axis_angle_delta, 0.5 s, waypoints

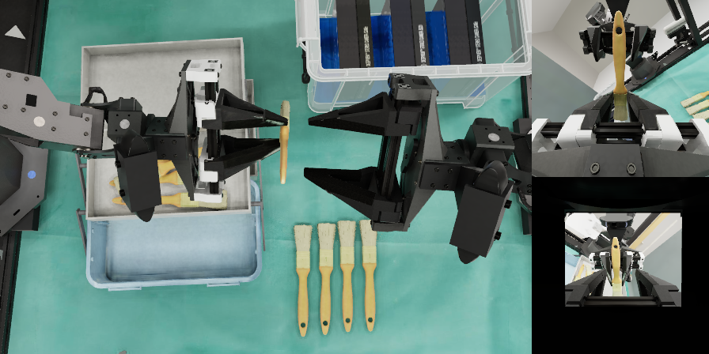R -33 -38 324, 7 100 -1, 77 -5 64, 47. L -4 2 276, -1 -100 -2, -77 2 -64, 20. Camera -150 0 799, 18 3 -98, 1 -100 -2

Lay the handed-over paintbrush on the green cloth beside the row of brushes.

right position: -0.7 0.5 -0.3; rotation: -0.72 0.21 0.66 0.7; gripper: 4.8
left position: 0.1 -0.1 0.2; rotation: -0.70 0.67 0.26 0.6; gripper: 0.2
